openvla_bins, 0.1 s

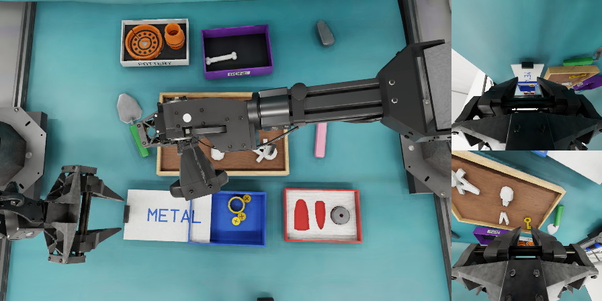R -76 -51 610, -7 -6 100, -96 27 -5, 23. L -204 115 575, 50 20 84, 4 -98 20, 47. Camera 673, 0 -20 -98

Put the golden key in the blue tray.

126 125 129 129 128 126 90 128 128 128 128 128 128 190
